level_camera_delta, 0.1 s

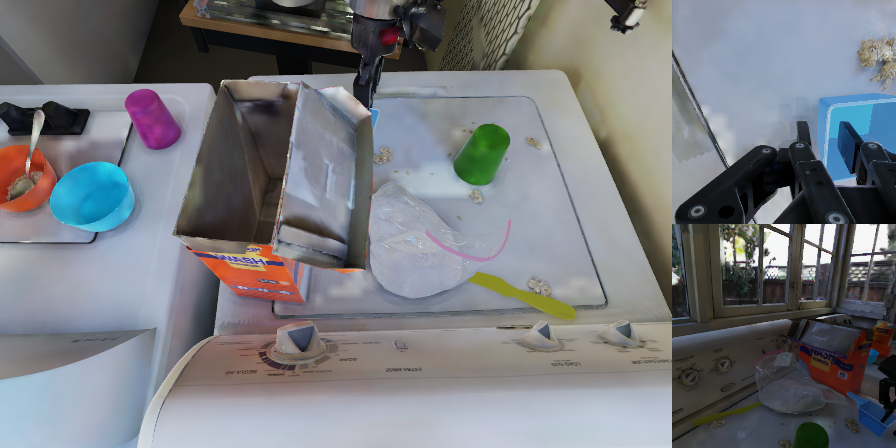R 51 505 489, -7 97 -25, -27 -26 -93, 28. Camera 547, 0 89 45, 100 0 0

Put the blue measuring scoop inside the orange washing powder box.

R500500500500500500498
